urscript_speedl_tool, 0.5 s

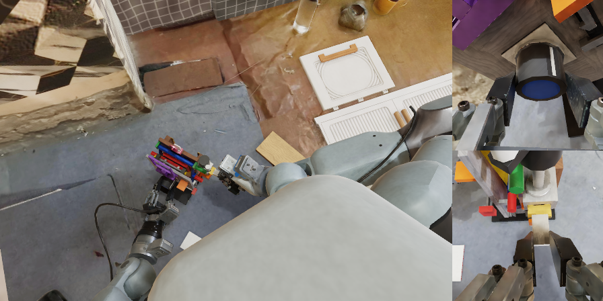R -15 993 223, -50 82 26, 48 2 88, 16. L -182 1041 209, 15 38 91, 64 67 -38, 43. Camera 1202, 0 96 29, 100 0 0

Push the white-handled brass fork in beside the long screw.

speedl(in_tool([0.002, 0.001, 0.001, -0.01, 0.01, 0.00]), a=5) # right
rq_move(177) # right
speedl(in_tool([0.001, 0.001, 0.000, 0.00, 0.00, 0.00]), a=5) # left
rq_move(181) # left
